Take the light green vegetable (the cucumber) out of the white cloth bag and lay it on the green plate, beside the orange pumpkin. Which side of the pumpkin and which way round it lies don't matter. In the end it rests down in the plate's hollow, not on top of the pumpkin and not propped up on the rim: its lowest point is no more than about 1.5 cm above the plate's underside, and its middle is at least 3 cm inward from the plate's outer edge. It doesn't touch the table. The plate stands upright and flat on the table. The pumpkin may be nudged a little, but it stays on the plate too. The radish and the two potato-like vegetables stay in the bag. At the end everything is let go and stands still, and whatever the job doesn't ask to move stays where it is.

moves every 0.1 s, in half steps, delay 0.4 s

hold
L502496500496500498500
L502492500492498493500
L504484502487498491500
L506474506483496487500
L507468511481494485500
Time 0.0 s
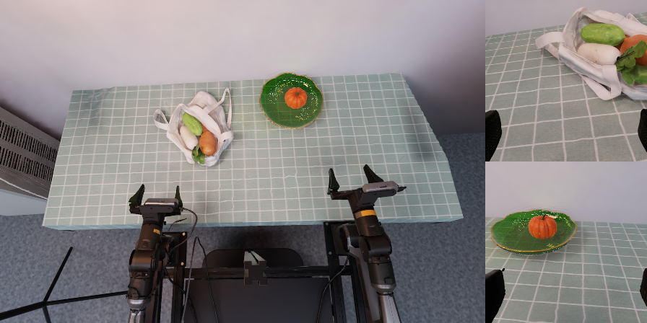C572 R576691306490525596599496511099 L433702294498539592599511498099

L507466517477492482500
L506464523475490482500
L510464529473488480500
L513464539471484480500
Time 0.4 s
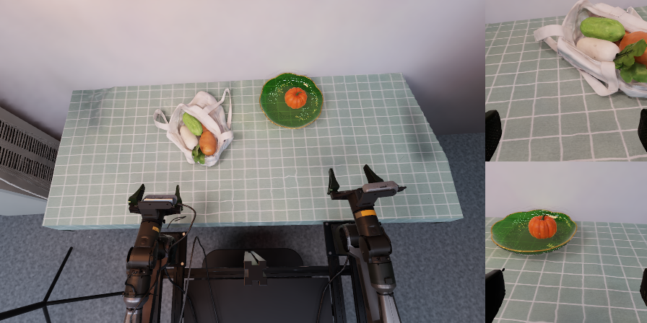C572 R576691306490525596599496511099 L433701294498547588600507499099

L517466547471480480500
L518470557473476484500
L517474567475472490500
L521480576476472492500
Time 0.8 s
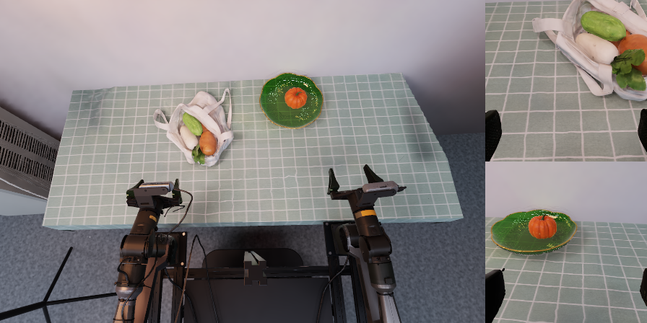C572 R576691306490525596599496511099 L434696297499559580600499503099

L526486582478472494500
L532494584480472497500
L538502587484470501500
L542510587486470503500
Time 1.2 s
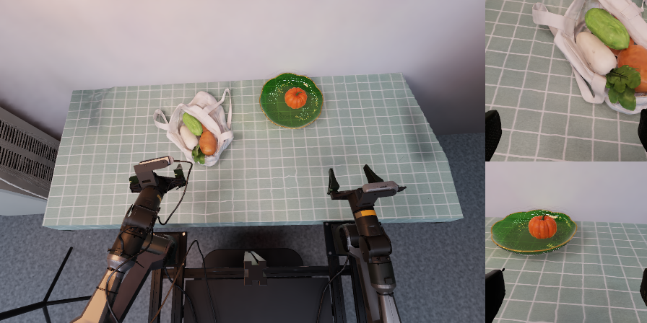C572 R576691306490525596599496511099 L437692306495572569598492516099

L544518585492470505500
L546522582494472506500
L547526574498474506500
L545528567500478506500
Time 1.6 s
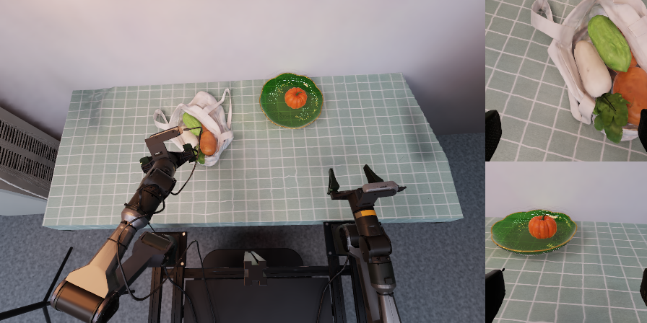C572 R576691306490525596599496511099 L443692320486580558595494531099

L542530559502480506500
L537528549504482506500
L531524540504484506500
L524516530506488506500
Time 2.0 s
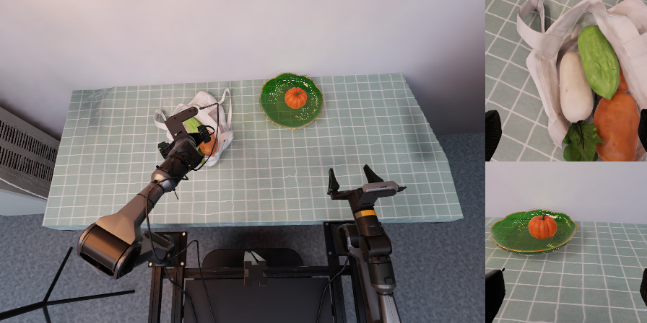C572 R576691306490525596599496511099 L451697333476582552589498545099

L515508521504492504500
L507500513504494502500
L504496506
L502494504
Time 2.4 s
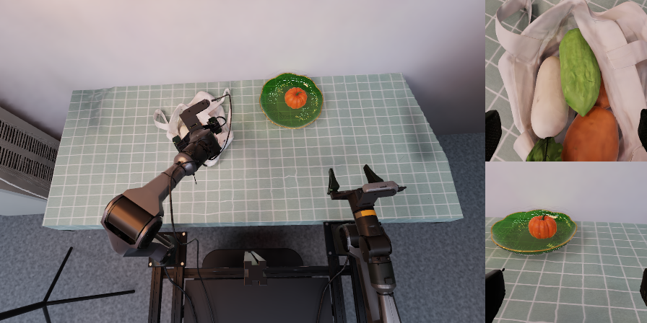C572 R576691306490525596599496511099 L457703341469581550585501552099

L502496502
L502496504
L500496504
L500496502
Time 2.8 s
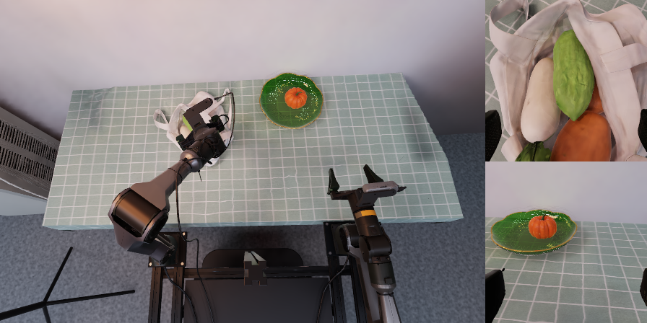C572 R576691306490525596599496511099 L458704342467580550584501554099

hold
hold
L498508506500500502460
L493520514500500502460
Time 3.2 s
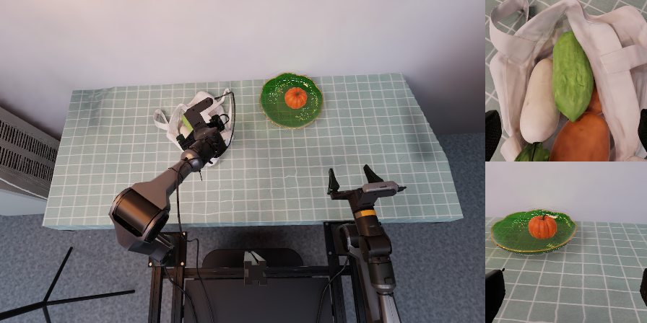C572 R576691306490525596599496511099 L458704343467580550584501555099

L488538521500500500470
L486548527500502498489
L486546525
L486544521
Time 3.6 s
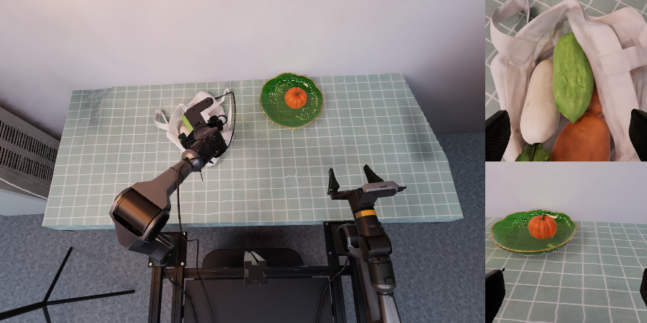C572 R576691306490525596599496511099 L458704343466580550584502555076

L487538517
L489532517
L489528513
L491522509
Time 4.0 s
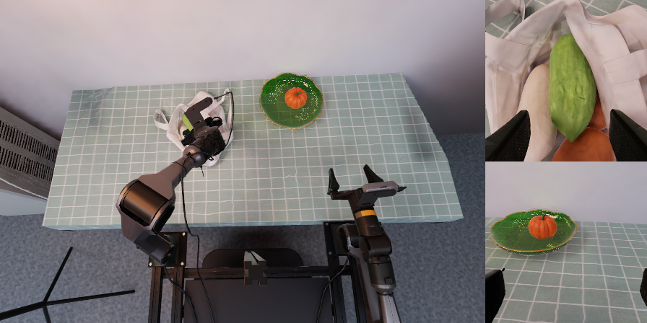C572 R576691306490525596599496511099 L456710347465579550584502555056

L491518509
L491516511
L491514513
L493512516
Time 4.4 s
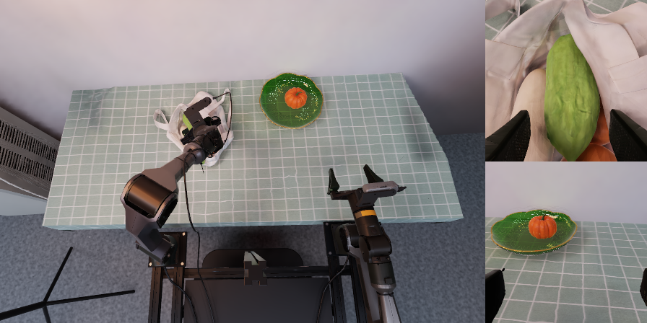C572 R576691306490525596599496511099 L455714350465579550584502555056

L495506512
L499502510500502498460
L502500506500502498460
L500502504500502500460
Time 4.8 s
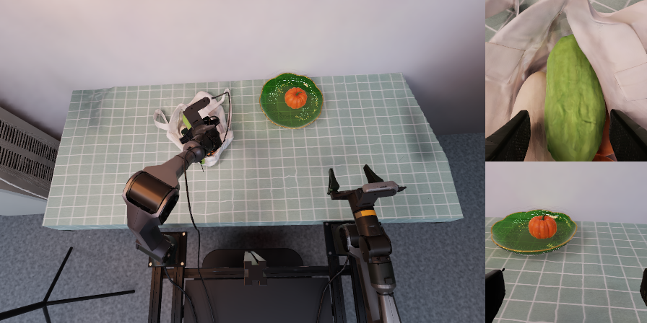C572 R576691306490525596599496511099 L453717351465580549584503555056

L498502502500500498460
L498500502500500498460
L500500502500502500460
hold
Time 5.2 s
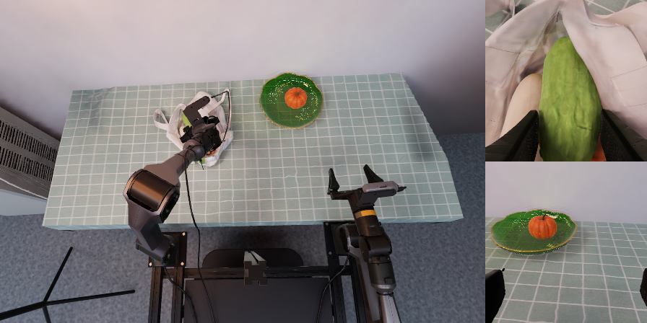C572 R576691306490525596599496511099 L453717352465580550584502555043

hold
hold
hold
L498482500500498500490
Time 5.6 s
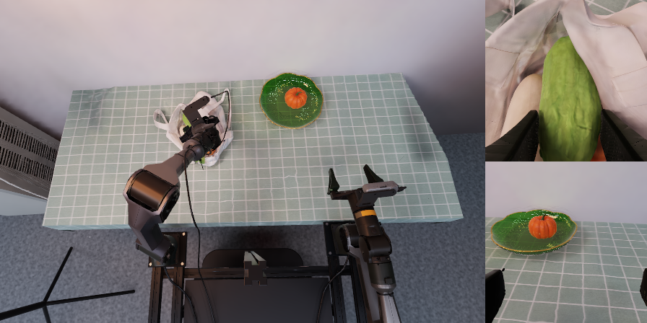C572 R576691306490525596599496511099 L453717352465580550584502555043

L498464500500494500490
L503422492500490498490
L505386480500486498490
L512364469513488509490
L517360461525494518490
L514406469521496516490
L505446484513496509490
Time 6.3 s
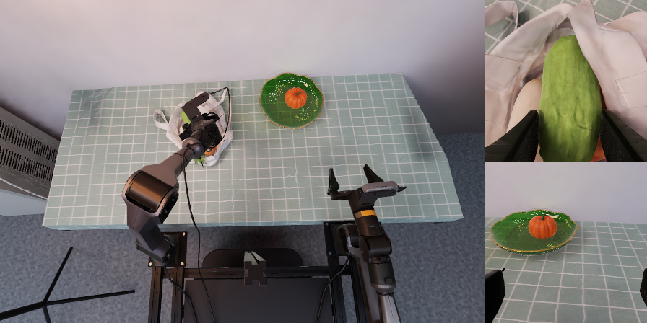C572 R576691306490525596599496511099 L453711353464580549583502556043

L498478494506496502490
L498486496
L498488496
L498488496
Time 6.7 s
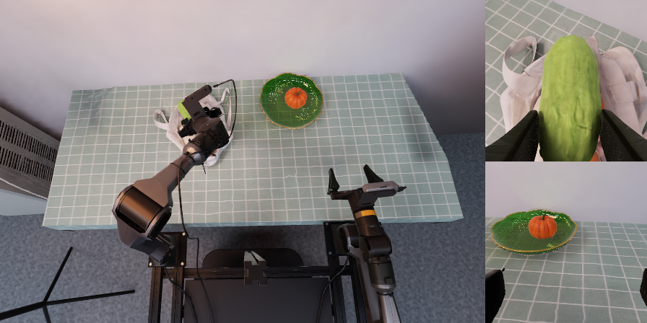C572 R576691306490525596599496511099 L456693349458572555581503558043

L498488496
L500492498
L502496498
hold
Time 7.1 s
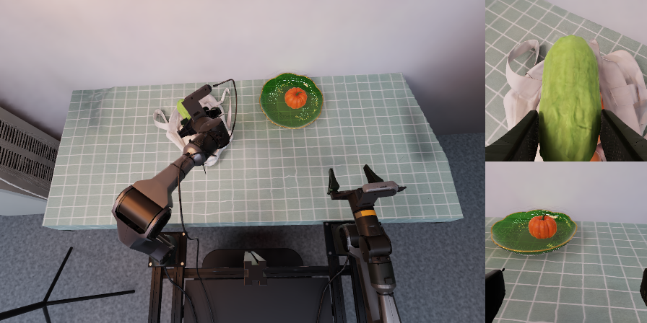C572 R576691306490525596599496511099 L456692349457571555581503559043

hold
hold
L511502509500504500490
L542506531502514500490
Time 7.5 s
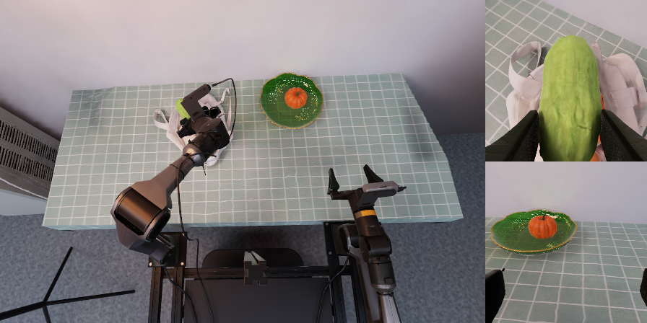C572 R576691306490525596599496511099 L455691348456571555580502560043

L586516560502528500490
L634534588502546502490
L677550603502560502490
L707562605504568502490
L724570596508572503490
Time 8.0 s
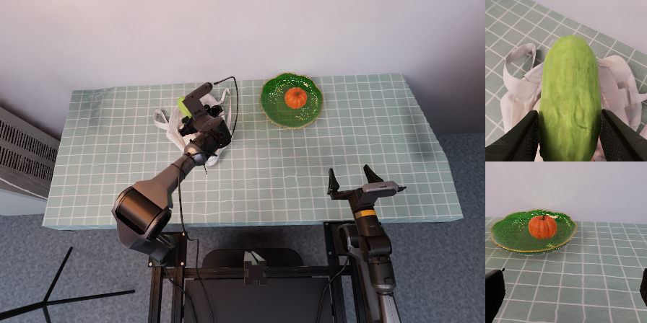C572 R576691306490525596599496511099 L458690351458570558581501558043

L725574580510572505490
L712576559512570505490
L686570539512562505490
L649560523510550503490
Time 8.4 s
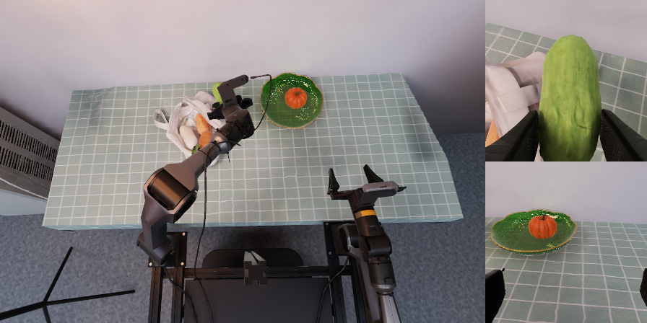C572 R576691306490525596599496511099 L486697367477569569595500532043

L601542513506534502490
L554524508504520500490
L524512504502510500490
L510508503
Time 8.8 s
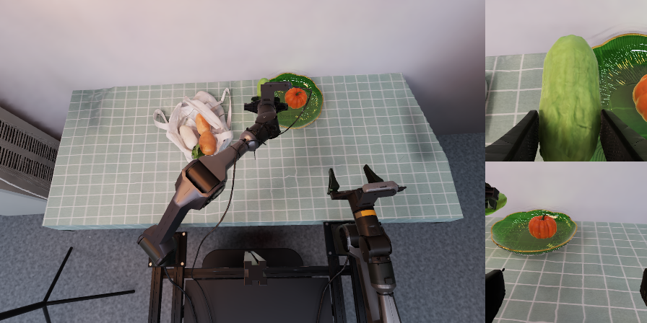C572 R576691306490525596599496511099 L518709376502564577600501497043

L508508503
L506508502
L508508503
L506508502
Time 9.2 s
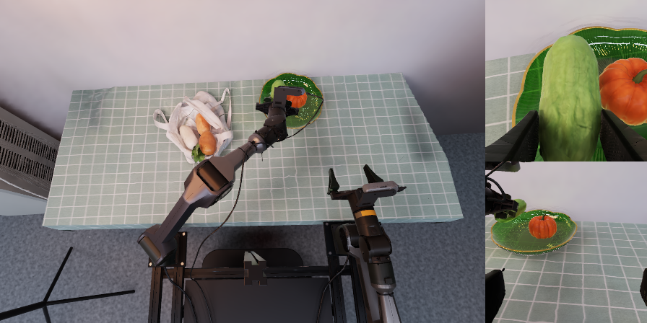C572 R576691306490525596599496511099 L527712377509563577599502486043

L504506502
hold
hold
L503516516
L506530527
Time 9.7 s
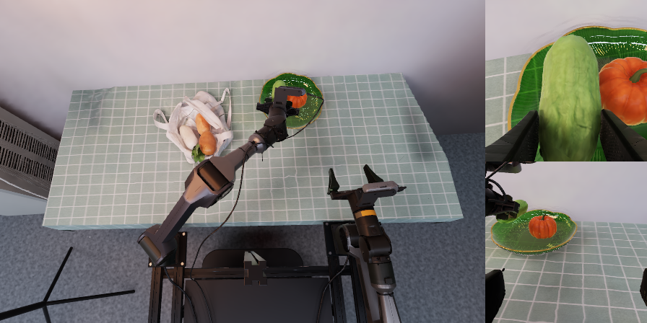C572 R576691306490525596599496511099 L528713377510563577599502485043

L504536526
L501538520
L501534516
L503528512
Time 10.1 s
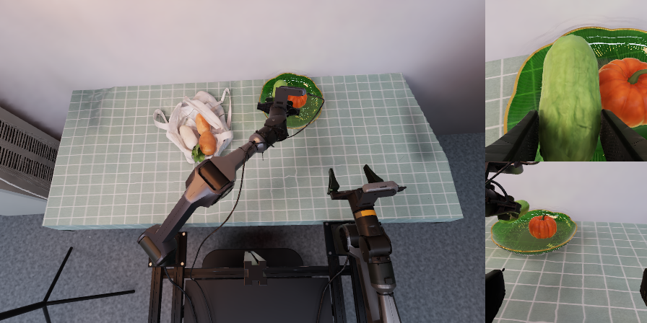C572 R576691306490525596599496511099 L529714379511562578599502484043

L503524510
L501520508
L500514506
L500514504
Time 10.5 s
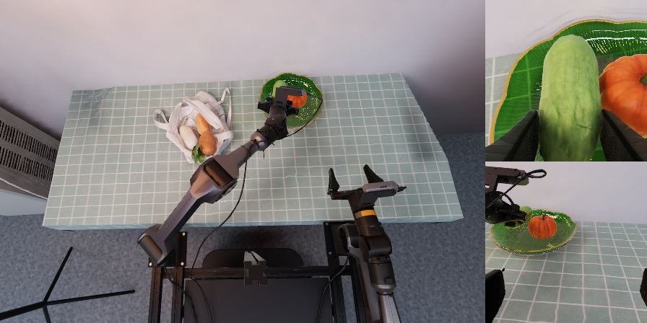C572 R576691306490525596599496511099 L530720382511562577599503484043

L498516502
L498518502
L498512502
L496510500498498498514
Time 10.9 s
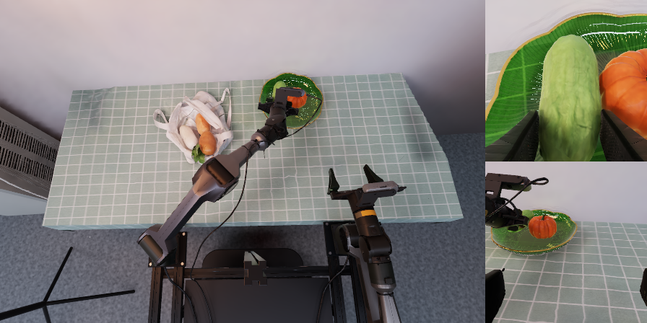C572 R576691306490525596599496511099 L530723383511563577599503484043

L496506500498498500513
L496504500498498500511
L496504500
L496504500
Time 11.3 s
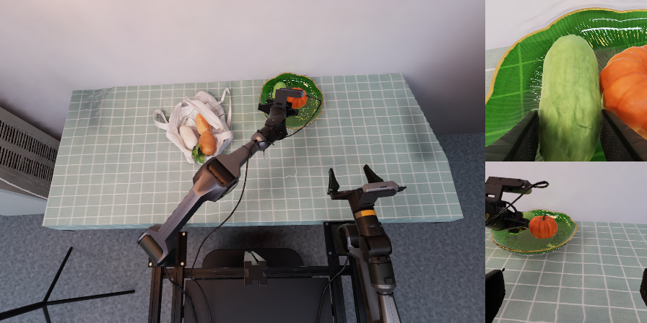C572 R576691306490525596599496511099 L530725383511563577599502484043

L496504500
L496504500
L496502500
L496502500
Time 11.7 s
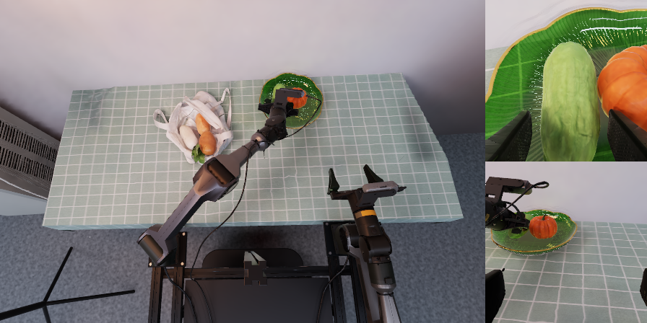C572 R576691306490525596599496511099 L530725383511563577599502484054

hold
L497482492
L497464482
L495428462500500500510
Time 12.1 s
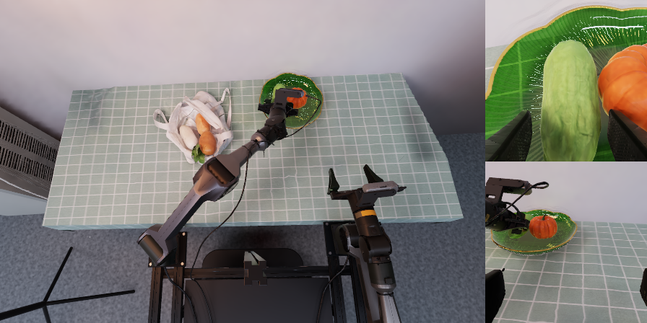C572 R576691306490525596599496511099 L530726383511563577599502484054

L494398443500502498510
L495378425502502498540
L496374414502502498536
L499416436500502500522
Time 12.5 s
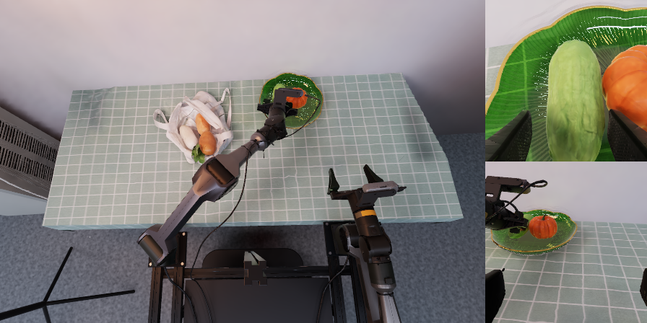C572 R576691306490525596599496511099 L529724383510564577599502485056

L501458464500500500505
L499492484
L497506490
L499504492
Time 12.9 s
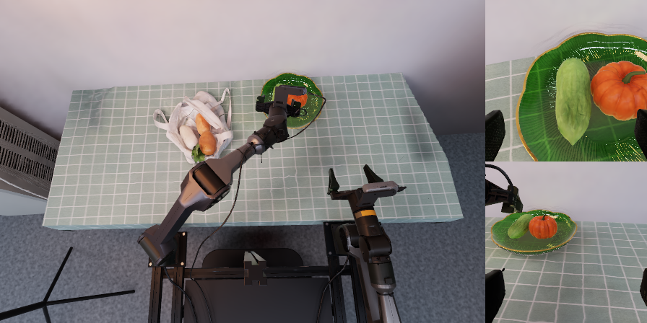C572 R576691306490525596599496511099 L528705373511562577599502485096

L500500494
L500496496
L500494496
L500496498
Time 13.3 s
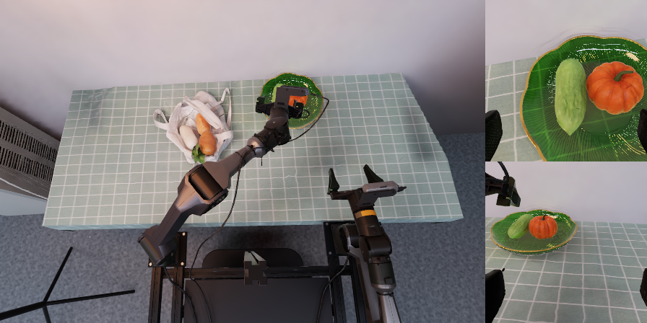C572 R576691306490525596599496511099 L528702370511563577599502485098

hold
hold
hold
hold
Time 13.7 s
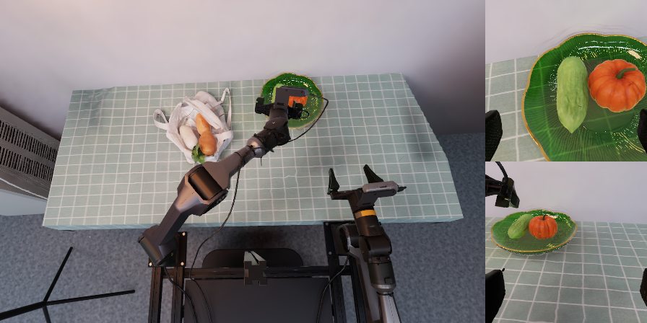C572 R576691306490525596599496511099 L527702370510563577599502485098

hold
hold
hold
hold
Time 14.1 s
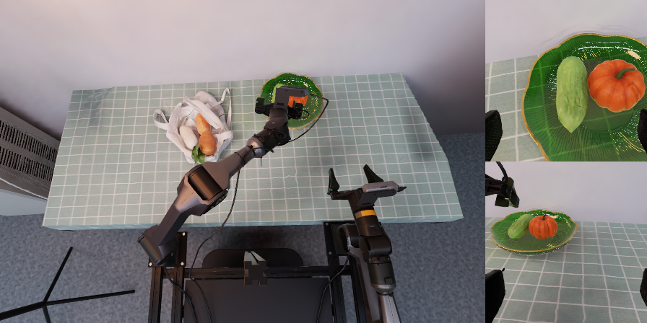C572 R576691306490525596599496511099 L528702369510563577599502485098

hold
hold
hold
hold
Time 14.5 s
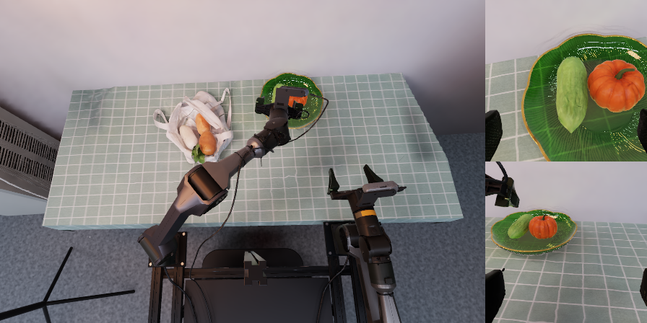C572 R576691306490525596599496511099 L528702370510563577599502485098

hold
hold
hold
hold
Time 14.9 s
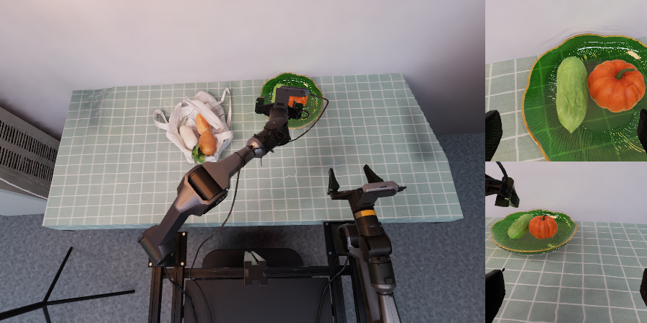C572 R576691306490525596599496511099 L528702370510563577599502485098

done
